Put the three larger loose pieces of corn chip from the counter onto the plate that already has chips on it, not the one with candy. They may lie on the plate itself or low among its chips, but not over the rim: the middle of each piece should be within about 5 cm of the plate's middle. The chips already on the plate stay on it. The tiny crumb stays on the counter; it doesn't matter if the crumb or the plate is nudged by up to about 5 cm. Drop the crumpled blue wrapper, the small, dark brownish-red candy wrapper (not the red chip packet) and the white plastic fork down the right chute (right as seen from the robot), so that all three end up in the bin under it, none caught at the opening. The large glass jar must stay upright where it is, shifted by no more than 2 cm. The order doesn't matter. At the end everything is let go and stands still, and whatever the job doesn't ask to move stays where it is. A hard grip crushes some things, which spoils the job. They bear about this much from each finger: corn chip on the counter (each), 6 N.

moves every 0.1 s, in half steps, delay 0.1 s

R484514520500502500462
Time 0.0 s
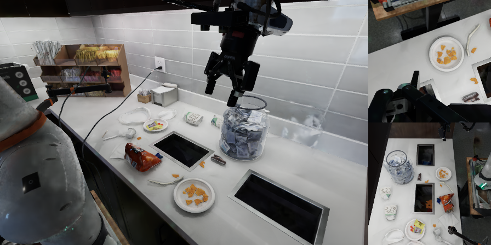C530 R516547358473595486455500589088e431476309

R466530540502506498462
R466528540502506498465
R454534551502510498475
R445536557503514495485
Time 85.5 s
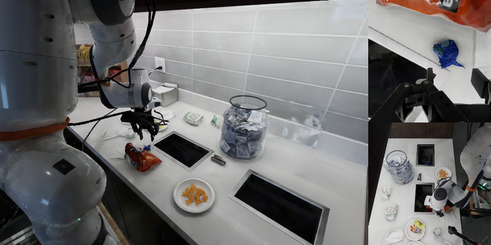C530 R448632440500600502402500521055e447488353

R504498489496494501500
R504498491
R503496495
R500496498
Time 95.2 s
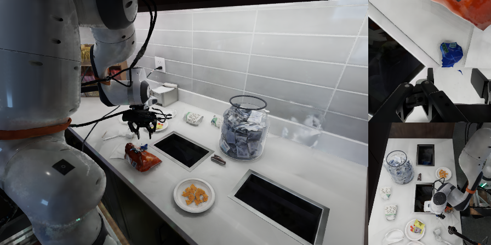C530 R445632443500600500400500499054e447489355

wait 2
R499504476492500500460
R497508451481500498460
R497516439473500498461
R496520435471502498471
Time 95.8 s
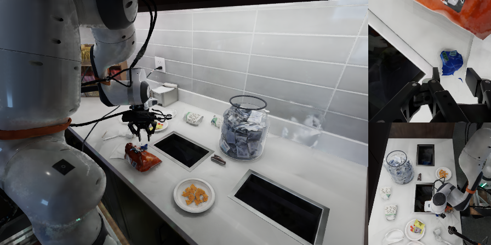C530 R445633439500600494400500499036e448489355

R497528451473502500481
R498536464475502499490
R498542480484500502500
R498544492490500502500
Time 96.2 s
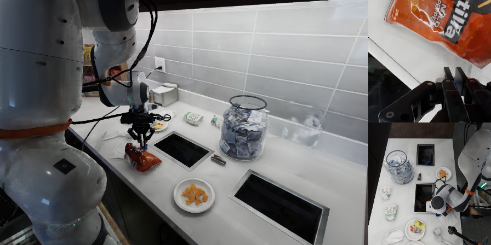C530 R445636431501598480400501499012e448490357

R498536498
R498528500
R497516503
R497508505
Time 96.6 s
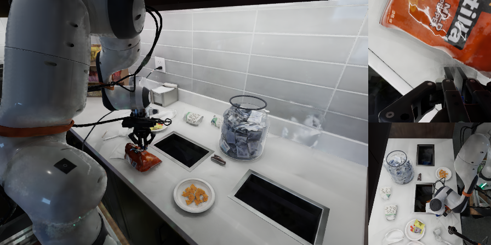C530 R445642429500597476400500499012e450493361

R496504509
R496502511
R498502517
R497502521
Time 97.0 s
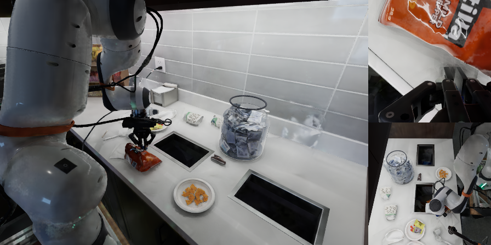C530 R445642430500597476400500499012e450494362

R496502528
R495502534500498500500
R497504540
R496504544
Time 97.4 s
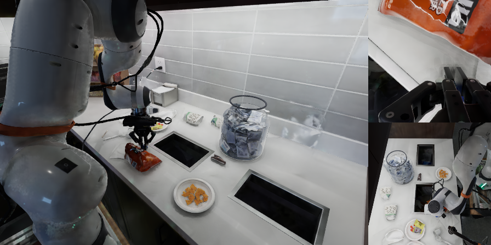C530 R444642434501597477400500499012e450495363

R496506546500498500500
R496506544
R497506542
R497506540500498500500
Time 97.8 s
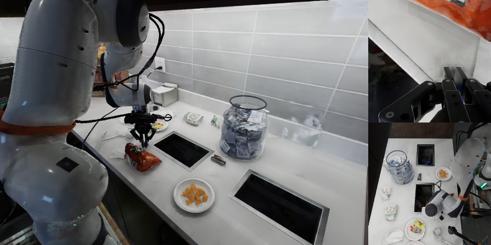C530 R444642440501597477400501498012e450498366

R497504533
R496504530
R497504521
R497504515
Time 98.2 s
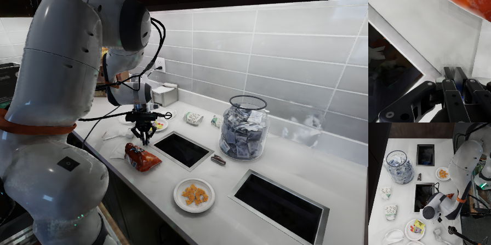C530 R444642444502597478400501497012e451500369

R498486509502496502500
R497470505506494501500
R497450525519488502540
R496432544530482504540
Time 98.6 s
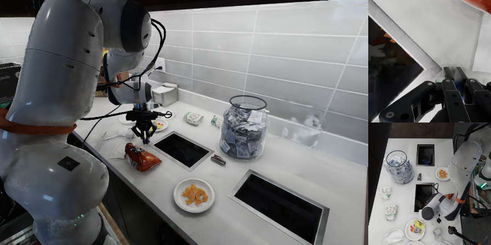C530 R444641447502598479400501497014e450500369

R494438546530482504538
R497454531526484504529
R498472517519486504520
R498486509515488505511
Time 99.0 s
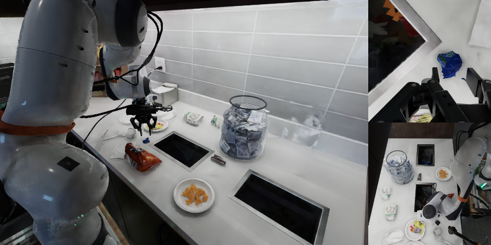C530 R444634455503600491400502491047e449498366

R499492506512490506500
R499492506511490504500
R498490509511490504500
R497490507511490504500
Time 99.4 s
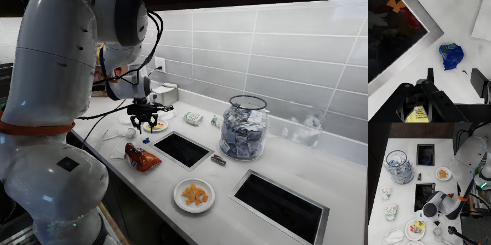C530 R444633458502600495401502489054e449497366

R497492503509492504500
R498494498507492505500
R497494495505494503500
R496496493505494503500
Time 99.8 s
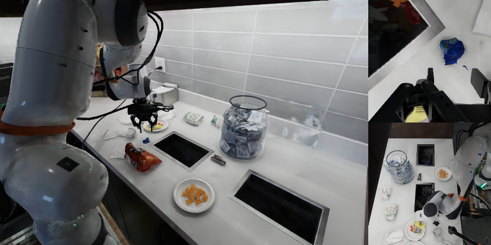C530 R444633459502600497401502487054e450497366

R496496493505494503500
R496496493505494503500
R498494492505496503500
R500494492
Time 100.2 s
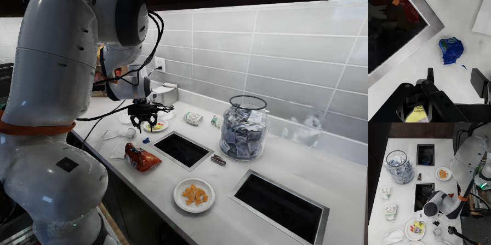C530 R443633459501600499401501486054e450497365

R503492493
R501492496
R498494498
hold
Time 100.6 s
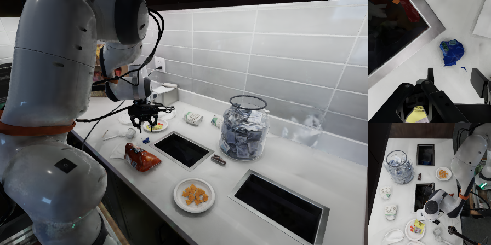C530 R444632458501600500401501485054e450496364

hold
hold
hold
hold
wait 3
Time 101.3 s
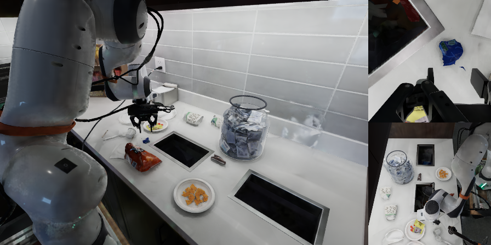C530 R444632458501600500401501485054e450496364

hold
hold
R500518490500486500494
R498532480500472500494
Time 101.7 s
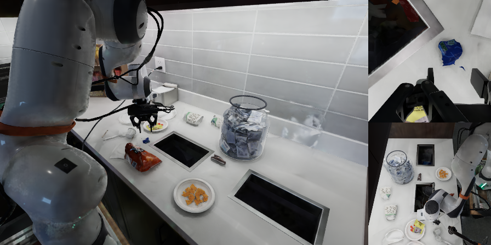C530 R443632458500600500401500485053e450496364

R498532480500474500500
R502540481500472500500
R505540487500472498500
R508536492502474498500
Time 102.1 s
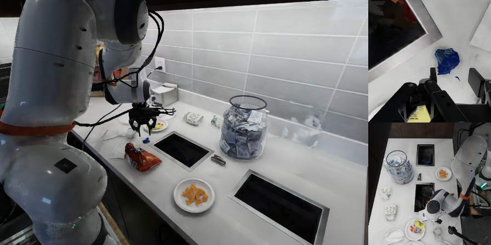C530 R442636455499600499404499473047e450496364

R507534496502480498500
R508530500502486498500
R509528502502490498500
R509522504502492498500
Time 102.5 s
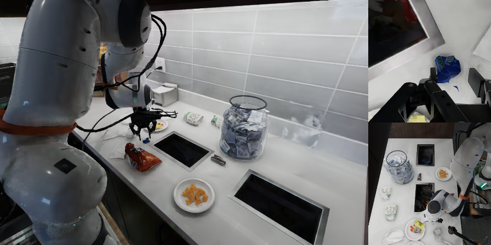C530 R442640453499600499406499466047e452498366

R509522504503494497500
R510522506503494497500
R509520504501496496500
R507516505
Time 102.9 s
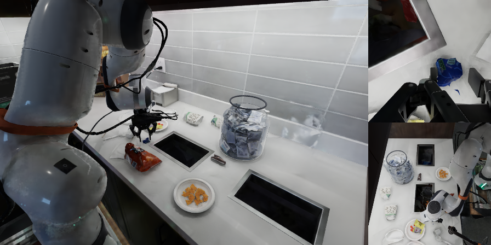C530 R442642453499600499406499465047e452499367

R507514505
R506512507
R506510509
R506512509
